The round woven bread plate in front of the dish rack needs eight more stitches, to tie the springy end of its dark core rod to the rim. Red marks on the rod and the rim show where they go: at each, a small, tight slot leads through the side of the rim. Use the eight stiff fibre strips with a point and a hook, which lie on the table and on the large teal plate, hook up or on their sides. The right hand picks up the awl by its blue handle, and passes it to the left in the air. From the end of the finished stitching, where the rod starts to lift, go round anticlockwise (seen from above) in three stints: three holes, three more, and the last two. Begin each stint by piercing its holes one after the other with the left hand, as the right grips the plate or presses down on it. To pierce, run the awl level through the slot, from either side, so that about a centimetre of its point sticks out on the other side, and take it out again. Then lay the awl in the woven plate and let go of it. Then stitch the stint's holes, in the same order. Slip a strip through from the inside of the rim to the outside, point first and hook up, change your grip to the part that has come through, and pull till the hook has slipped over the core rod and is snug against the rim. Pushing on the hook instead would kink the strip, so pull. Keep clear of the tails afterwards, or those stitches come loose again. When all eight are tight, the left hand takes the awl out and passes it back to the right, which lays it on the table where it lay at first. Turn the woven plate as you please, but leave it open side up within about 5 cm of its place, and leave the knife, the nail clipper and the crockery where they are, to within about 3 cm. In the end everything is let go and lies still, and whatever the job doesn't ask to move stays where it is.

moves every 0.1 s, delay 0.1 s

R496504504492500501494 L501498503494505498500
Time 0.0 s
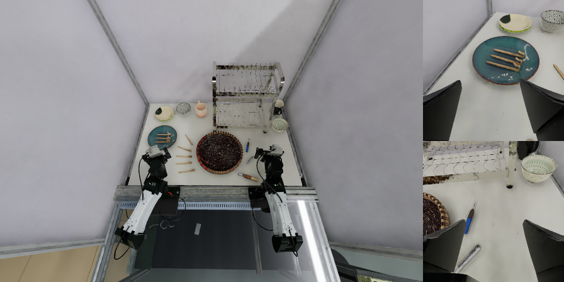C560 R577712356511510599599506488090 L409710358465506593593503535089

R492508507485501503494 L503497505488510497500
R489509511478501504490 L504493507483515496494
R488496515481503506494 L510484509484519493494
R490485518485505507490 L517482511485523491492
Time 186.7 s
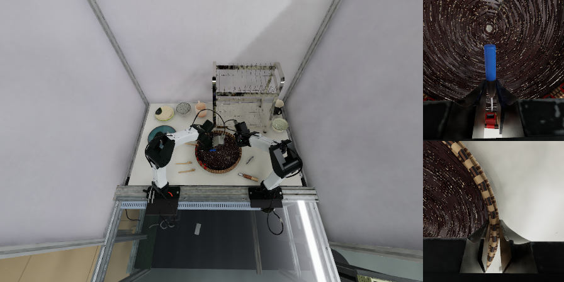C560 R542736377493586551598497518014 L490735366540591498499498400013

R501504499
R501504498
R501504498
R501504498
R501504498 L498501502500501502490
R501504498 L496501504500503504490
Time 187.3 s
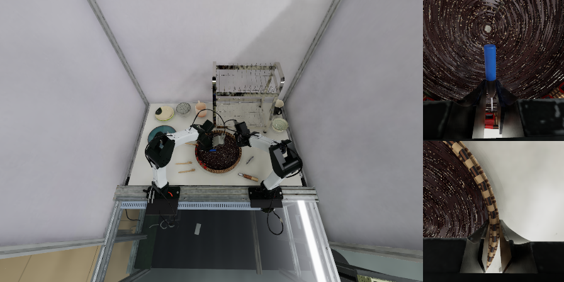C560 R542736378493585552598497518014 L490734366540591498499498400013

R501504498 L494502503500502504490
R501504498 L492503502500502504490
R501504498 L489504500500500504490
R501504498 L489505501500500504490
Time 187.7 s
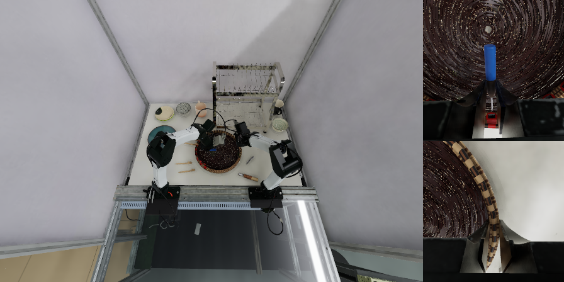C560 R542736378493585552598497518014 L490734366539592496496498400013

R501504498 L490504502501499504490
R501504498 L491504502501499504490
R501504498 L491504503501498503490
R501504498 L491504503501498503490
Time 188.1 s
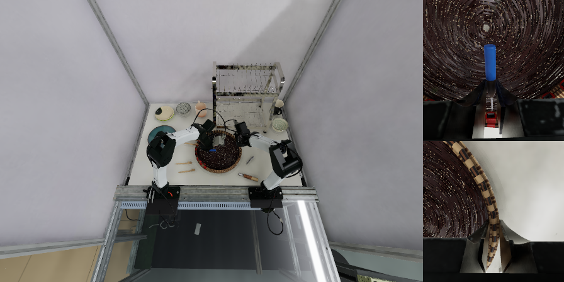C560 R542736378493585552598497518014 L489735366538592496495498400013

R501504498 L491504503501498503490
R501504498 L492504502501499503490
R501504498 L493504501
R501503498 L495503499
R501504498 L497503498
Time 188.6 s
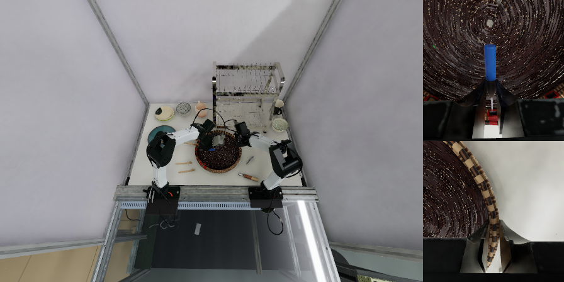C560 R542736378493585552598497518014 L488735367537593498496499400013

R501504498 L497503497
R501503498 L498503497
R501504498 L499502498
R501503498
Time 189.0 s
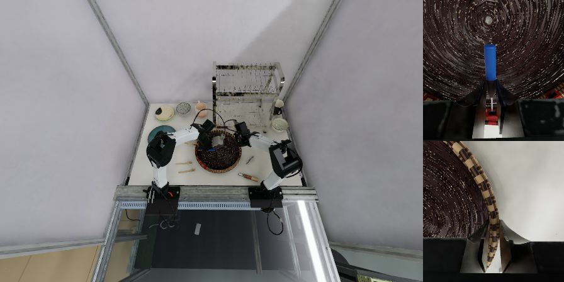C560 R542736378493585552598497518014 L487736367536593497496499400013

R502504497
R501504498
R501503498 L499500501500499501490
R501503498 L497500501500499503490
R501503497 L495500501500499504490
R501503497 L494500501500499504490
R502503498 L493500502500499504490
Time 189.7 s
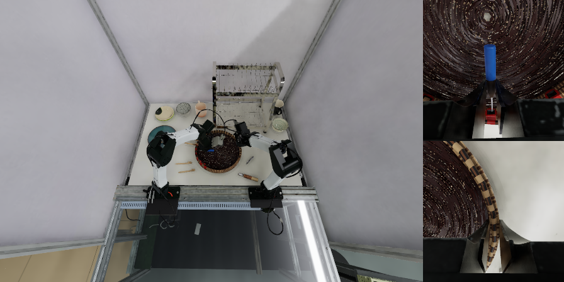C560 R542736378493585552598497518014 L486736367534594497496498400013

R502503497 L491501502500499504490
R502503497 L491501502500499504490
R502503497 L489501502500499504490
R502503497 L489501500499499505490
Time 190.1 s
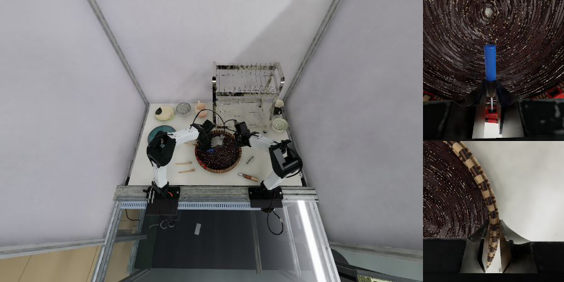C560 R542736378493585552598497518014 L485736367532595498496499400013

R502503497 L488501500500499505490
R502503497 L486501500500499506490
R502503497 L484501500499499506490
R502503497 L485501500499499506490
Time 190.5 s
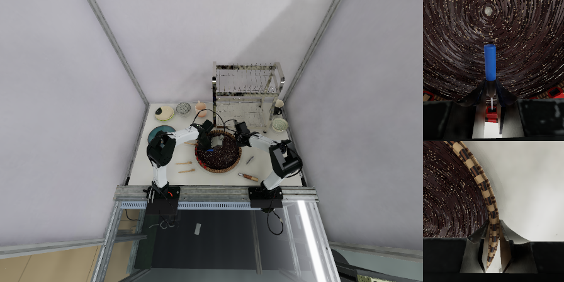C560 R542736378493585552598497518014 L484736367531595498496499400013

R502503497 L487501499499499505490
R502503497 L491501499500499504490
R502503497 L494500499500499503490
R502503497 L496500498
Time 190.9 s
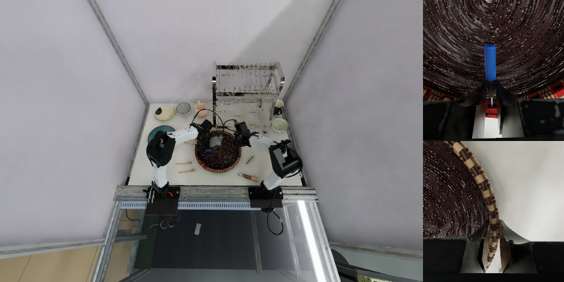C560 R542736378493585552598497518014 L482737368528596498497499400013

R502503497 L496500498
R502503497 L497500498
R502503497 L498500499
R502503497
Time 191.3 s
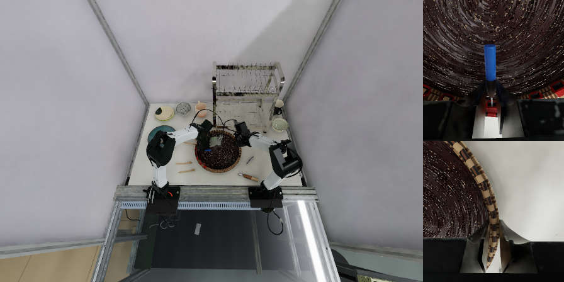C560 R542736378493585552598497518014 L481737368527596498497499400013

R502503497
R502503497
R502503497
R502503497
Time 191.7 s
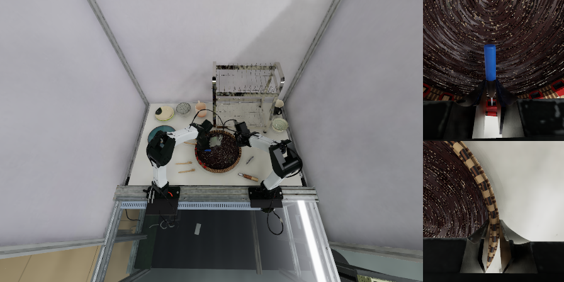C560 R542736378493585552598497518014 L481737368527596499497499400013

R502503497 L503500499499501499490
R502503497 L505500500499501497490
R502503497 L510499500499501495490
R502503497 L515498500499501494490
R502503497 L521497500499501492490
R502503497 L526496500499501490490
R502503497 L531495500499501488490
R502503497 L535494501499500486490
R502503497 L538494501499501487490
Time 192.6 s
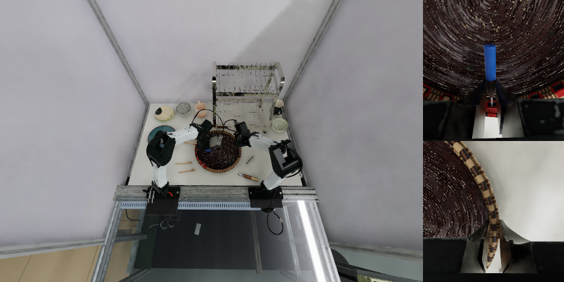C560 R542736378493585552598497518014 L482737368529596499498499400013

R502503497 L538494502500501488490
R502503497 L535494502500502490490
R502503497 L532493503500501490490
R502503497 L527492500500495491490
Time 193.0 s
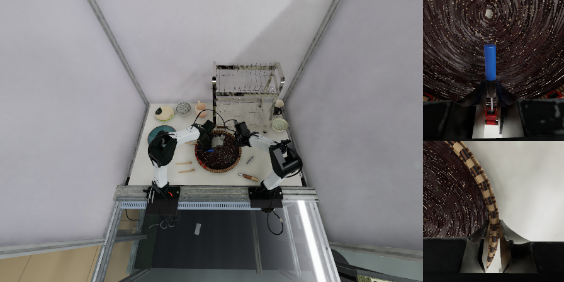C560 R542736378493585552598497518014 L486737367531595498498498400013

R502503497 L523490499501488491490
R502503497 L520489498502483491490
R502503497 L516489496503481492490
R502503497 L513486500504485493490
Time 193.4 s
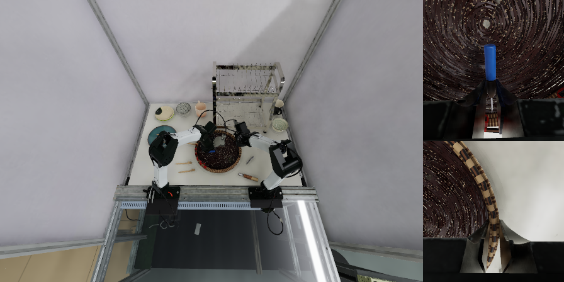C560 R542736378493585552598497518014 L488739363532595498511494401013

R502503497 L512482506506489492490
R502503497 L511482509507493492490
R502503497 L507484507507495493490
R502503497 L506485506506497494490
